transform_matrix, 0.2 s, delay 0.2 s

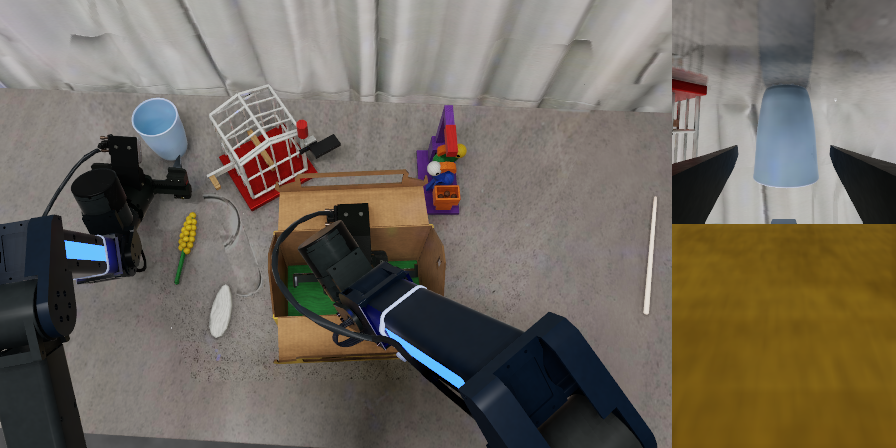R 393 -12 108, 51 3 -86, -6 100 0, 16. L 593 336 73, 91 -6 -42, 6 100 0, 83. Camera 138 -3 873, 39 2 -92, 2 -100 -2
right matrix: -0.860 -0.056 0.507 0.393 -0.048 0.998 0.028 -0.012 -0.507 -0.001 -0.862 0.108; gripper: 0.016
left matrix: -0.416 0.063 0.907 0.593 0.024 0.998 -0.058 0.336 -0.909 -0.002 -0.416 0.073; gripper: 0.083

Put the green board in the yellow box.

right matrix: -0.862 -0.057 0.503 0.391 -0.049 0.998 0.029 -0.012 -0.504 0.000 -0.864 0.093; gripper: 0.000
left matrix: -0.415 0.065 0.907 0.593 0.025 0.998 -0.060 0.336 -0.909 -0.002 -0.416 0.073; gripper: 0.084
